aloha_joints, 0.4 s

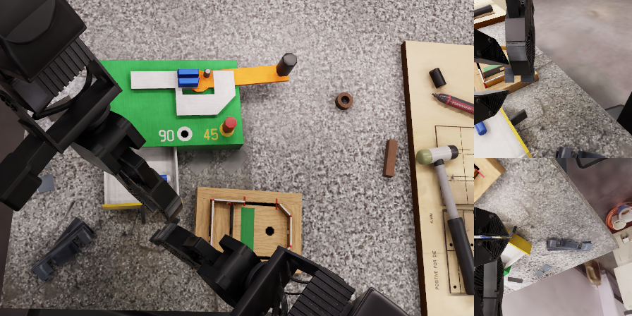R joints -50 -56 101 -137 48 19 35, 235 35 87, 22 65 -73, 27 68 68, 2. L joints -87 51 -116 -103 -47 -46 -2, 271 55 94, -25 -66 -71, 24 67 -71, 33. Camera 142 55 866, 28 -9 -96, 30 -94 18
[-1.521, 0.888, -2.021, -1.790, -0.817, -0.795, -0.038, 0.32, -0.880, -0.971, 1.770, -2.396, 0.843, 0.334, 0.616, 0.02]

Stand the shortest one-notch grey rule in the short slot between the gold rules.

[-1.611, 0.966, -2.010, -1.789, -0.804, -0.910, -0.016, 0.33, -0.951, -0.940, 1.668, -2.398, 0.619, 0.455, 0.882, 0.00]
